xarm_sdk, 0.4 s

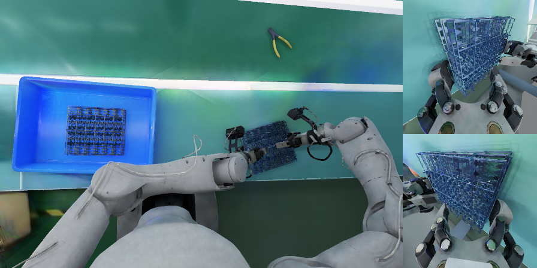R 285 -451 39, -17 56 -81, 23 -78 -58, 95. L 252 -336 39, 21 -67 -72, 21 -69 70, 86. Camera 295 -2 838, 3 -14 -99, -1 -99 14
right.set_servo_cartesian([285.0, -450.8, 39.4, -144.3, 0.1, 16.3])
right.set_gripper_position(667)
left.set_servo_cartesian([252.0, -335.7, 39.2, 135.7, -0.2, 16.9])
left.set_gripper_position(603)

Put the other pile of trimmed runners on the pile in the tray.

right.set_servo_cartesian([284.9, -446.2, 55.0, -143.8, -0.1, 16.6])
right.set_gripper_position(658)
left.set_servo_cartesian([252.7, -339.2, 59.1, 135.0, -0.2, 17.0])
